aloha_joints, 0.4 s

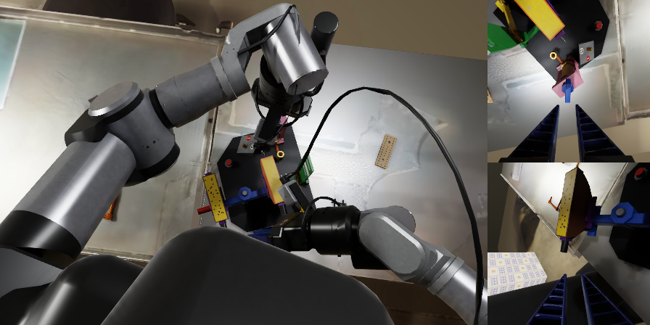R joints -42 -57 66 -109 74 -44 79, 189 -7 168, -22 77 -60, 58 -39 -72, 22. L joints -71 17 -37 -63 48 99 -135, 455 36 213, 0 0 -100, 4 100 0, 25. Camera 140 -1 973, 23 9 -97, 35 -94 0
[-1.231, 0.299, -0.652, -1.102, 0.841, 1.721, -2.348, 0.24, -0.725, -0.996, 1.159, -1.910, 1.299, -0.768, 1.376, 0.21]

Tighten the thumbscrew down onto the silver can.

[-1.274, 0.267, -0.635, -0.896, 0.892, 1.657, -2.196, 0.18, -0.725, -0.996, 1.159, -1.910, 1.299, -0.768, 1.376, 0.21]
